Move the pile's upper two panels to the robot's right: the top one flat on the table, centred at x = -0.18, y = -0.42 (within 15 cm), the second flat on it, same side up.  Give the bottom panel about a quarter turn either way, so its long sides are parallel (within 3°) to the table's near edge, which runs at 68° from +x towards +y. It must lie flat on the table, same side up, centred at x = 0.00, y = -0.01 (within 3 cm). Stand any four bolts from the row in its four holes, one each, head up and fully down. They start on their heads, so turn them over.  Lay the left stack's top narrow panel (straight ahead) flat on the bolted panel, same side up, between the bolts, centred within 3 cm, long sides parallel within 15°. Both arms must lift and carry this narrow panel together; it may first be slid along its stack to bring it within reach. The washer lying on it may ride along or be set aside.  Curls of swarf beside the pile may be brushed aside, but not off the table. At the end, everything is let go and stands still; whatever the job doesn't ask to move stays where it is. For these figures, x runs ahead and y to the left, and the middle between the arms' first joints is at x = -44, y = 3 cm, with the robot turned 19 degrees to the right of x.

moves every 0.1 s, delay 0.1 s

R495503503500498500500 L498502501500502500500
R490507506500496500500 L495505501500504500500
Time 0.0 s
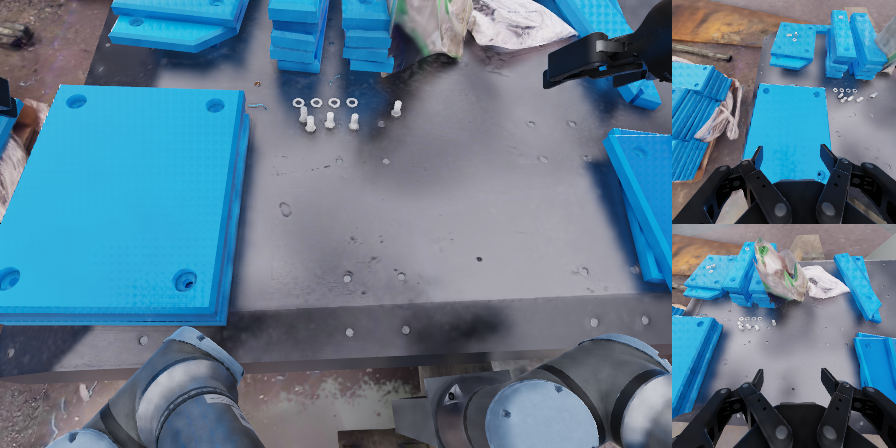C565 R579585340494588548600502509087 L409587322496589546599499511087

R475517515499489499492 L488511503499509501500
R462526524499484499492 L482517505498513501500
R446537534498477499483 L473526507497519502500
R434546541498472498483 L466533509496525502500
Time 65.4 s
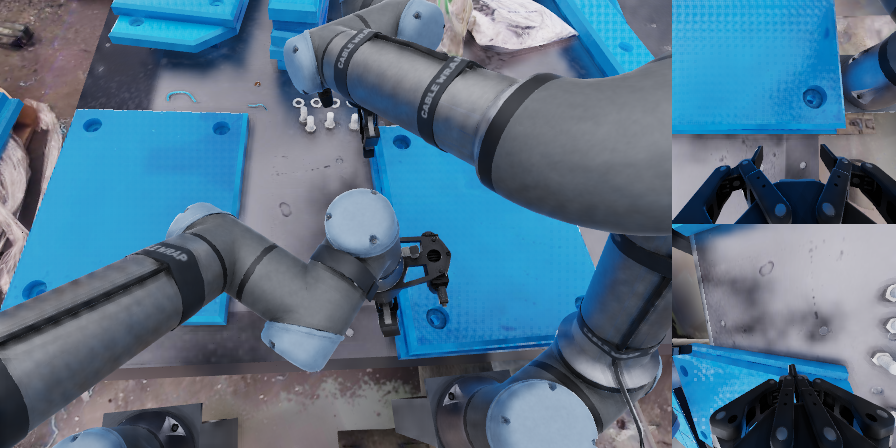C565 R527669369513592464493538592000 L532668293526597499511496401087

R464497514505501502500 L408493499496472505483
R454496518507501503500 L396492498495468505480
R447495521508501503500 L389492498495466506483
R441494524509501503500 L386492497495465506480
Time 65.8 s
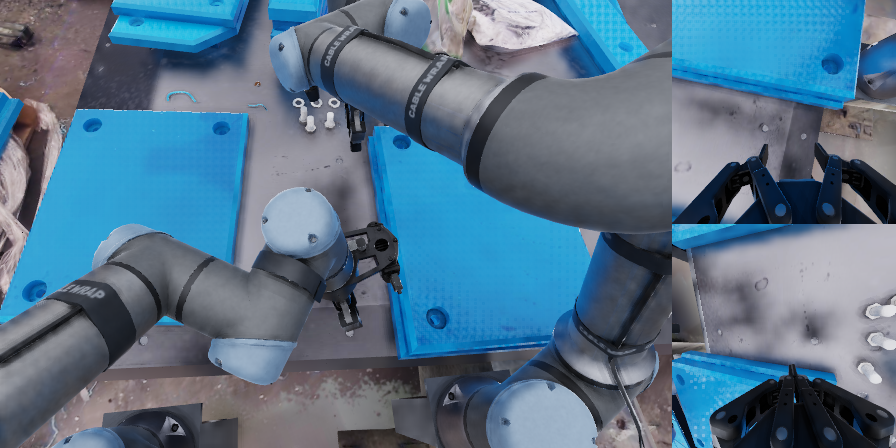C565 R519668372512594467493533594000 L512666293522598501532494406072

R437494525510501503500 L385492497495465506483
R435493526510501504500 L385492496495465506480
R434493527510502504500 L385492496495465506483
R433493527510502504500 L385492495494465506480
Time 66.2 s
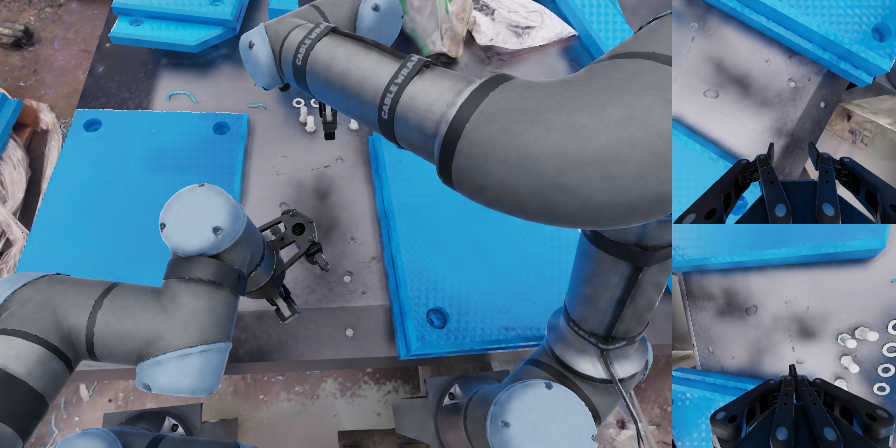C565 R505666378509596475493526596000 L484664293517599503559493419055

R433493527510502504500 L385492495494465506483
R433493527510501503500 L384492495494465506479
R433493526510501503500 L384492495495465506483
R433495525510501503500 L384491495495465506479
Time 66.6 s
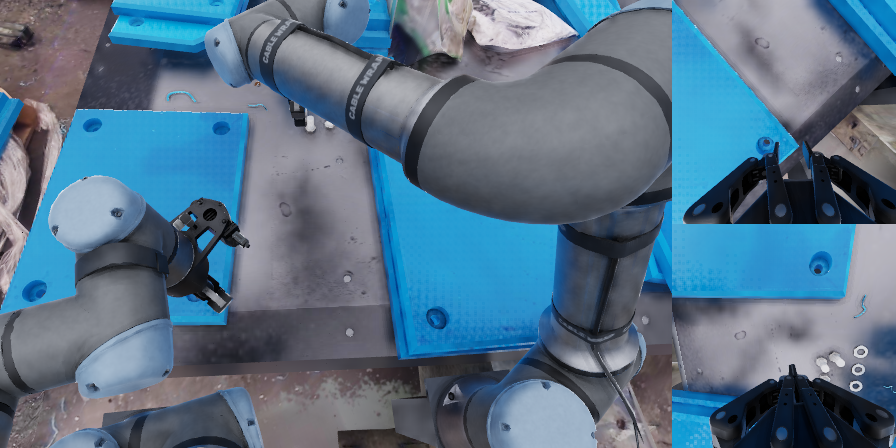C565 R489664385505598483494517598000 L456662293511599503580493440038

R433497524509501503500 L384491495495465505483
R435500520508501503500 L384489496495465506480
R437503517507501503500 L383489495495465505483
R441506513505501502500 L383491495495466505481
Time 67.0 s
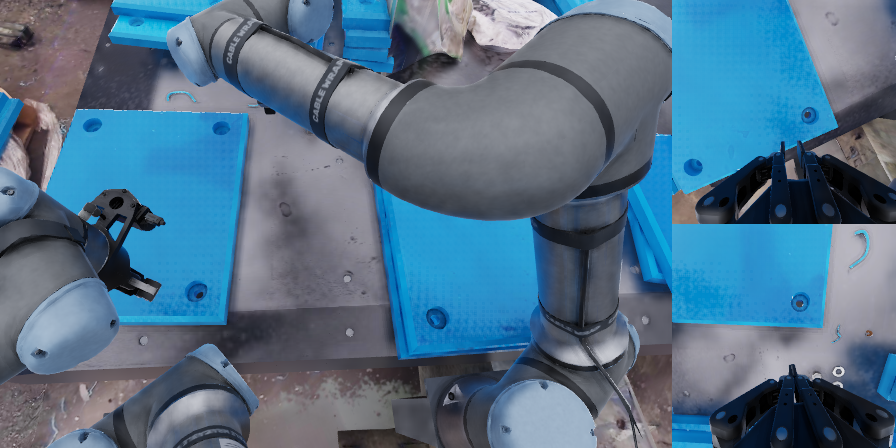C565 R473662390502600491494509599000 L428660292505600501594495467021

R446508509504501502500 L383492496495467505484
R452510506 L389498495496472505486
R458511503 L395503495496477504490
R465511501 L410508495497484503493
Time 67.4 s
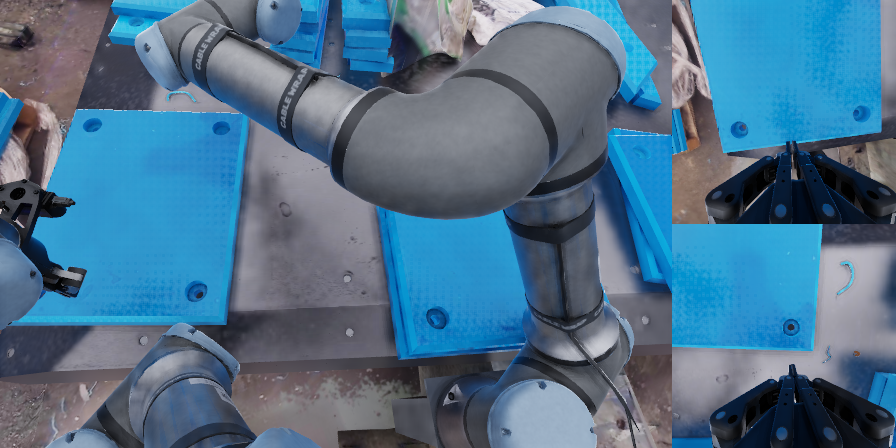C565 R460663393500600495495505600000 L400658291502600498600498493005

R471511500 L423512495498489502500
R478510499 L442511496499494501500
R483508499 L457510497500497501500
R489507499 L472507498
